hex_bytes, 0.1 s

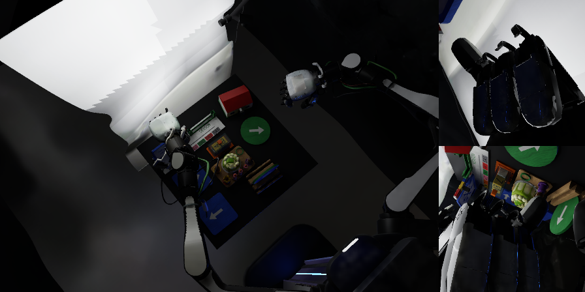R 267 1231 507, -4 79 -61, 100 1 -6, 24, tips 40 97 67, 43 46 72, 23 74 5, 38 72 -9, 49 71 -26. L -146 1245 407, 48 79 38, -63 0 78, 24, tips 34 -98 74, 34 -47 75, 17 -76 7, 31 -76 -4, 42 -79 -24. Camera 1392, 0 96 28, 100 0 0

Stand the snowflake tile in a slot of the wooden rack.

800800800800800800ADC80080080080080080080080080080080080080080080081C81D7F57FC8097FBB0F800800800800800800800800800800800800800800800
